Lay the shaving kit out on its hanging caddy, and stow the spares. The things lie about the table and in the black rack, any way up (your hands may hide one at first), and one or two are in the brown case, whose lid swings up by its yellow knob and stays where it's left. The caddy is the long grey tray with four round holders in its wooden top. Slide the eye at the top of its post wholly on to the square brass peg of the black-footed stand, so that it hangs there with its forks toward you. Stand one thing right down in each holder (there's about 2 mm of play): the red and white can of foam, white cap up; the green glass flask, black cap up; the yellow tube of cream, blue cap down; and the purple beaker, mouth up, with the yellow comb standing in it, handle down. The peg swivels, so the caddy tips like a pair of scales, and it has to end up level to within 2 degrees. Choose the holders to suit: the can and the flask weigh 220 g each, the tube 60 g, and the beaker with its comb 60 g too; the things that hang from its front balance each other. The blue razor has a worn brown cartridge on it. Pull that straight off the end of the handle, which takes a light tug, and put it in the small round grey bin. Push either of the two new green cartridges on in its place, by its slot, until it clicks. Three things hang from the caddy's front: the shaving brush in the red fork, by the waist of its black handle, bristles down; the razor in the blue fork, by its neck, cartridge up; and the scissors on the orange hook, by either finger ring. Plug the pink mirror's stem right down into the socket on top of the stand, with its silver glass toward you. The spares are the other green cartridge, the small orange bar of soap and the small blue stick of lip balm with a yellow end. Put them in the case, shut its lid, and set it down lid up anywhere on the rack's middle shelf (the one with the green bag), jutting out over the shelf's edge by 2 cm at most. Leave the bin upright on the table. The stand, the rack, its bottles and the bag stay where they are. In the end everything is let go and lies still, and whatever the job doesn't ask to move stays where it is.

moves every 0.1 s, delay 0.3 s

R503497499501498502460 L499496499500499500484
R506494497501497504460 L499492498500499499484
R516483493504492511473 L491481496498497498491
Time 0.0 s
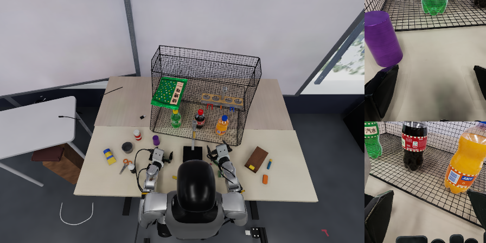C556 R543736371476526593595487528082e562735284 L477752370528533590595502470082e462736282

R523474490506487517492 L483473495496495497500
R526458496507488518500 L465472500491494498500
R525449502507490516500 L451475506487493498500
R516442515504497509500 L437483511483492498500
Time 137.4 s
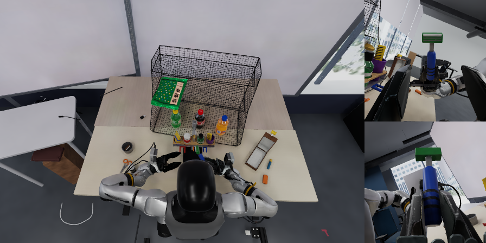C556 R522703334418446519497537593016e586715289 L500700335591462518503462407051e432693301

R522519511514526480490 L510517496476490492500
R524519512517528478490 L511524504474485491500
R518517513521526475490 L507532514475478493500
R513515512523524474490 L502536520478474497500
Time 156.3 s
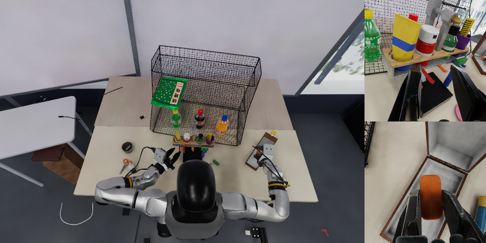C556 R602748362506572569599505486023e591705285 L490710352559509580580478444030e431684295

R508485511506501496490 L428523506494477516500
R508484511506501496490 L432524504493479516500
R508483511506502496490 L451520502494485512500
R508483512506502496490 L464515500495489508500
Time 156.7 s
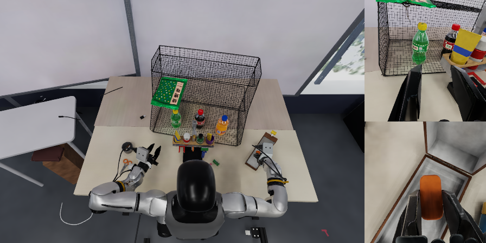C556 R603751362506575566599504486023e591705288 L469711355539514591592489463030e432676288

R507486509505501497490 L481511498496493504500
R505490506504500498490 L487508497497495502500
R504494503 L491507497497497502500
R502497501 L492507497497498502500
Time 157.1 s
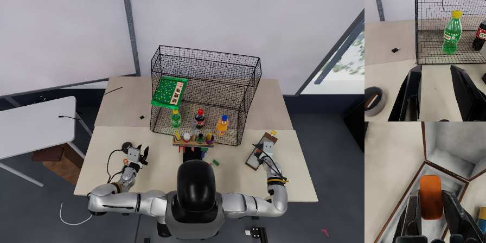C556 R604749364507572569599503486023e591705289 L455716357523521595597499477030e433674286

L493506497497498501500
L493506497497497501500
L494505498498498501500
L496503499
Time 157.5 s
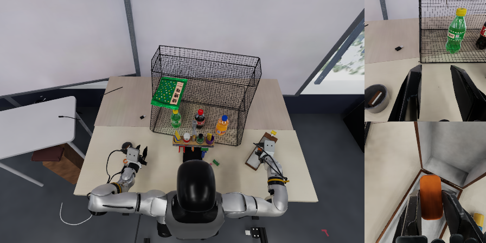C556 R605747364509571570599502485023e591705289 L454716357522522595597500478030e433674286

L498501499
hold
hold
hold
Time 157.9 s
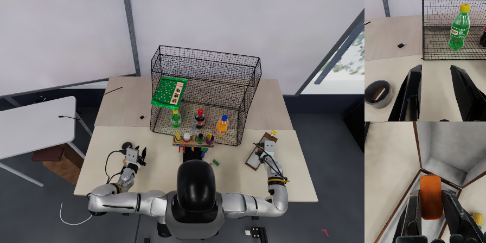C556 R605747364509571570599502485023e591705289 L453717356520524595598501479030e433673286

hold
R500502501
R501504502
R501511502
R501517502
R500520501
R501519500
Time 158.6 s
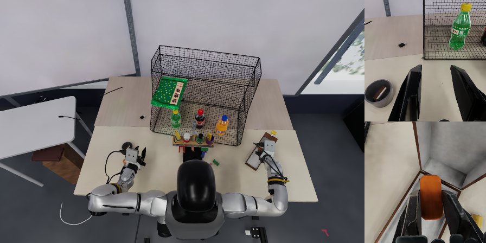C556 R606748365509570571599501486023e591706289 L452717356520524595598501480030e433673286

R500515499
R499511500
R498506500
R498504500
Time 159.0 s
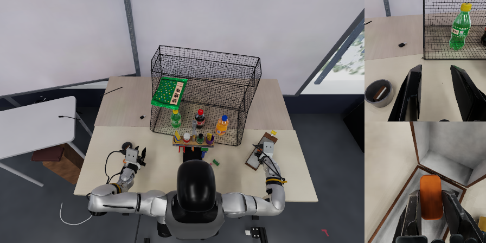C556 R606753365510570570599501485023e590708290 L452717356520524595598501480030e433673286

R498503500
R498503500
R499503500
R499503500
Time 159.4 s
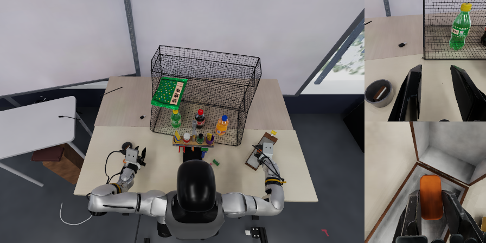C556 R606754365509570570599501486023e589709291 L452717356520524595598501480030e433673286

R499503499
R500502499
hold
hold
R500501499499501500514
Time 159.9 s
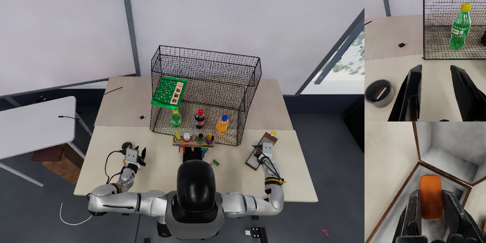C556 R605755365509570571599502486023e589709291 L452717356520524595598501480030e433673286

R500501499499501500508
R499501499499501500506
hold
hold
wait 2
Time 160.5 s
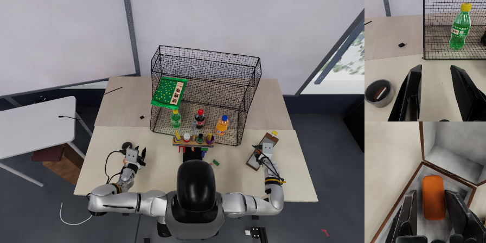C556 R605755365509571570599501485031e589709291 L452717356520524595598501480030e433673286

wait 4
R500497500
R500495498
R500486495
R501477492
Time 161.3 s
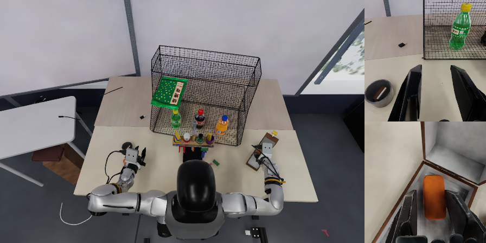C556 R605755365509571570599502485031e589708290 L452717356520524595598501480030e433673286

R500469492
R498467492
R502473491502501500500
R505480489502503500500
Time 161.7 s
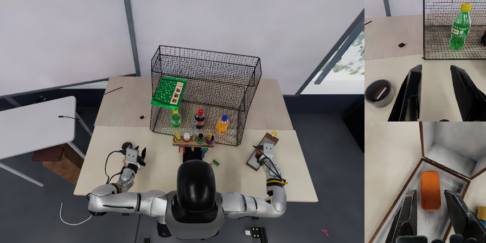C556 R605751362509572569599502485031e590706288 L452717356520524595598501480030e433673286

R513491481502510500500
R519499474501516500500
R519508471501522500500
R518512472502524499500
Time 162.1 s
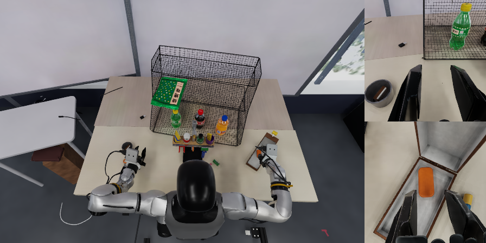C556 R606745357511573568598502482031e591703282 L452717356520524595598501480030e433673286

R512510481502519499500
R510506489502513498500
R506501497502506498500
R503501499
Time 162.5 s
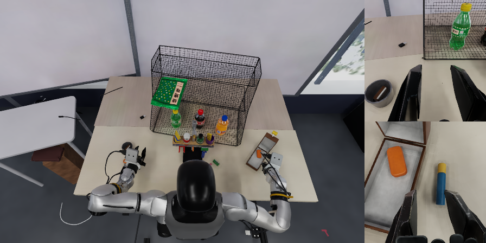C556 R612750345529573562590503456031e589707274 L452717356520524595598501480030e433673286

R502499500
R502500499
hold
hold
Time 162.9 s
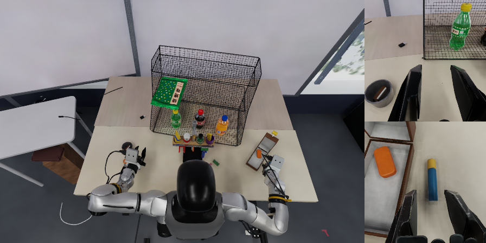C556 R613750345532571562587503451031e588709273 L452717356520524595598501480030e433673286

hold
hold
hold
hold
R501503502
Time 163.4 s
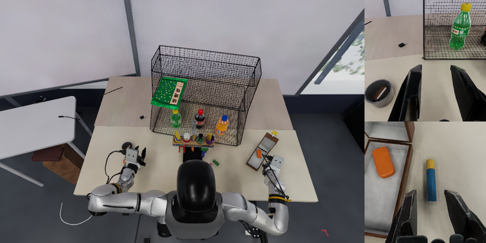C556 R614750345533571562587502451031e588709273 L452717356520524595598501480030e433673286

R503506504
R508513509
R511519513
R510518511
R508516505
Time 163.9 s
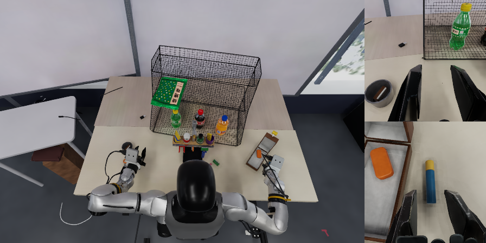C556 R615752346534571562587502451031e588710275 L452717356520524595598501480030e433673286

R504510501
R502505501
R499504499
R499503499
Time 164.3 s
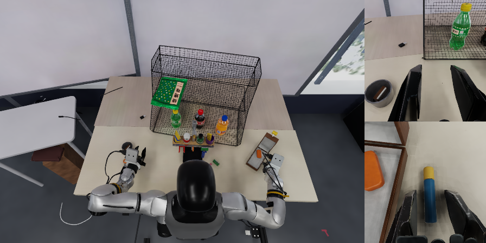C556 R617756350534571562587501451031e588711279 L452717356520524595598501480030e433673286

R499503499
R499503498
R498503498
R499503498
R499503498
R499503499
R499503499
R499503498
R499503498
R499503498
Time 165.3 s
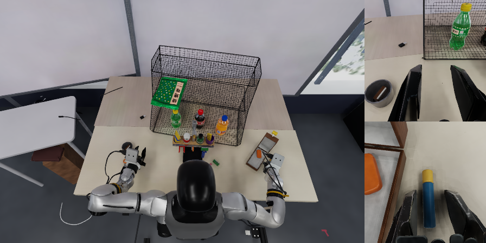C556 R618756350534570562587502450031e588712280 L452717356520524595598501480030e433673286

R499502498498500500469
R499502499499500500469
R497502500499499501482
R497502500499499501489
R497501500499499501489
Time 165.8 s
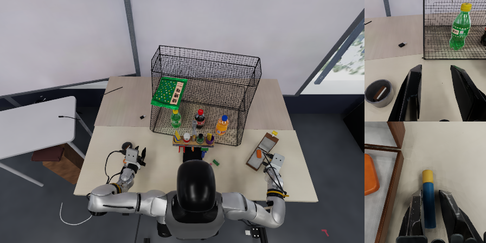C556 R619756350536570562586500450012e588712280 L452717356520524595598501480030e433673286

R497501500499499501489
R497502500
R497502500
R497501500
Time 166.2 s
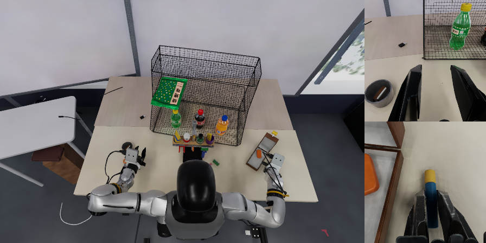C556 R619756350536570562587500450012e588711280 L452717356520524595598501480030e433673286

R498501500
R498501500
R498501500
R498501500
R498501500
R498501500
R498501500
R498501500
R498501500
R498501500
R498498500
R498495500
R498485500
R501475500
R502466502502501499490
R504458508506501498490
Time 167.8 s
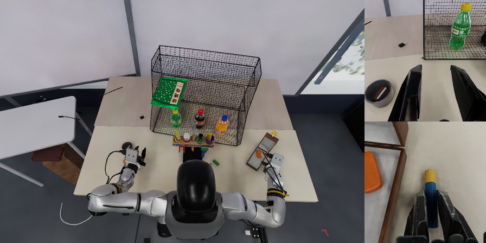C556 R617756350533572561587501451012e588711280 L452717356520524595598501480030e433673286

R498462511510503502490
R492470511513504506490
R478477517519507514490
R467482522523509519490
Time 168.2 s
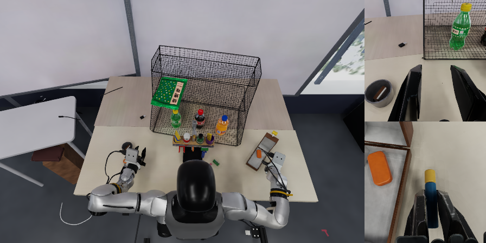C556 R615749348530575559587504452012e589709278 L452717356520524595598501480030e433673286

R461487525523511521490
R460489524520511520490
R472492517514508514490
R483494510509506508490e485519503
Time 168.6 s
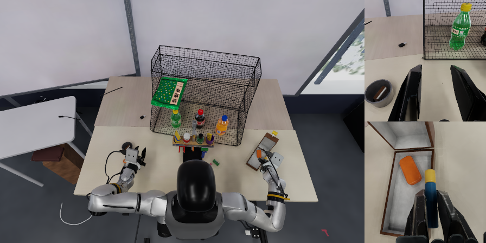C556 R605748351520570569580528447012e586713276 L452717356520524595598501480030e433673286

R497492506505504502490e491511503
R503491504504503499490
R508489503503503497490
R507490504503503497490
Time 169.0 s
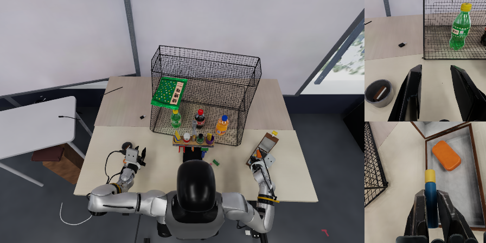C556 R593749355513564576568550447012e580722276 L452717356520524595598501480030e433673286

R506490504503503497490
R506490504503502498490
R506492503503502498490
R504495502
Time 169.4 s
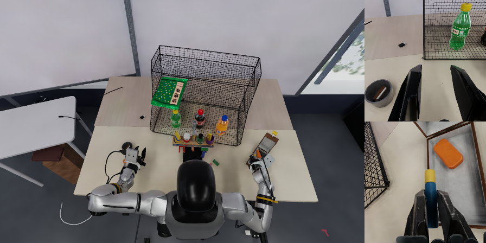C556 R593748356514564576568550446012e579723276 L452717356520524595598501480030e433673286

R502496502
R500498501
hold
hold
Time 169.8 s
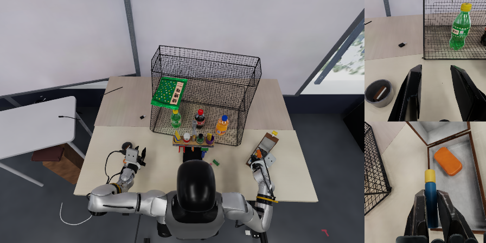C556 R595747356516562577568550446012e579723277 L452717356520524595598501480030e433673286

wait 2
R501502500
R500504500
R500510501501501500490
R500515501501502500490
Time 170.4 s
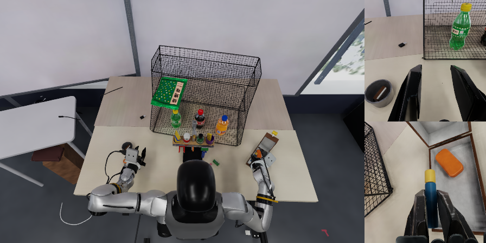C556 R595746357516561577568550446012e579723277 L452717356520524595598501480030e433673286

R499518500
R500517500
R499513500
R499510500
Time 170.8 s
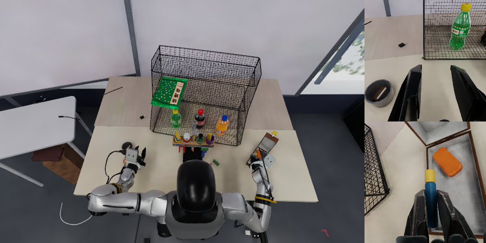C556 R595749357518560578568550446012e578725276 L452717356520524595598501480030e433673286

R498505500
R498504500
R498503500
R498503500
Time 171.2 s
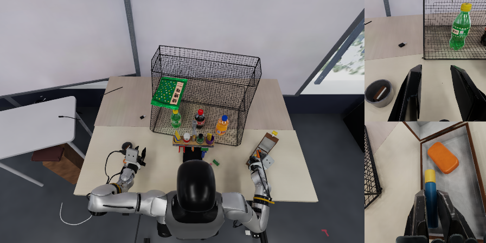C556 R595752357519560578568549446012e577725276 L452717356520524595598501480030e433673286

R498503500
R498502500
hold
hold
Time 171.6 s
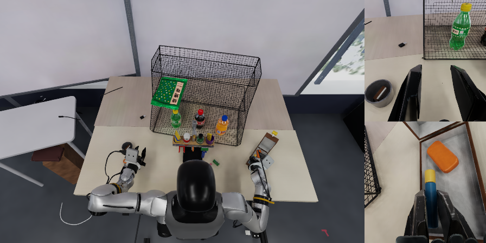C556 R595753357518560578568550446012e577726276 L452717356520524595598501480030e433673286

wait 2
R500500500500500500514
R500500500500500500512
R500500500500500500509
hold
